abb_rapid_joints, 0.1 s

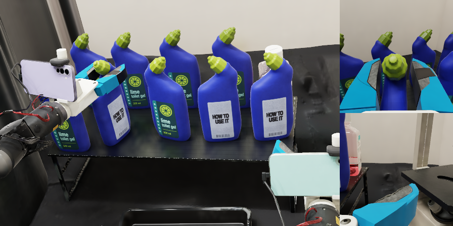R joints -1 91 -33 5 -54 134, 508 -304 236, 99 -13 0, -13 -99 -3, 141. L joints 3 114 -98 71 -25 68, 688 144 344, 91 -40 -5, -40 -91 0, 52. Camera -268 -199 883, 80 19 -57, 12 -98 -16
T_ROB_R: MoveAbsJ [-1.1,91.4,-33.1,4.9,-54.2,134.5], vmax, fine, tool0;
T_ROB_R: g_MoveTo 141.1;
T_ROB_L: MoveAbsJ [2.6,114.2,-97.7,71.0,-24.7,68.3], vmax, fine, tool0;
T_ROB_L: g_MoveTo 52.2;

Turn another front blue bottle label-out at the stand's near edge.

T_ROB_R: g_MoveTo 141.2;
T_ROB_L: MoveAbsJ [2.6,114.2,-97.7,71.0,-24.8,68.3], vmax, fine, tool0;
T_ROB_L: g_MoveTo 9.7;
